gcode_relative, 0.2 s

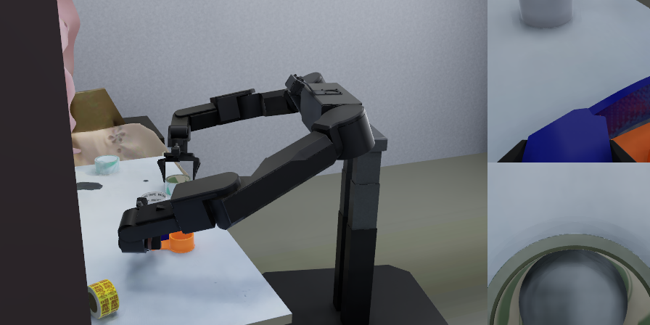R 548 -308 45, 5 41 -91, 99 -13 0, 99. L 638 103 48, -15 -93 -34, -99 16 0, 43. Base. Camera 542 1593 796, -11 -93 -34, -99 12 0

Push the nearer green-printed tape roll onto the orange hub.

T1 G91 G1 X0.0 Y0.4 Z0.4 A0.0 B0.0 C0.0 S75.8
T2 G91 G1 X0.0 Y0.0 Z0.0 A0.0 B0.0 C0.0 S25.7
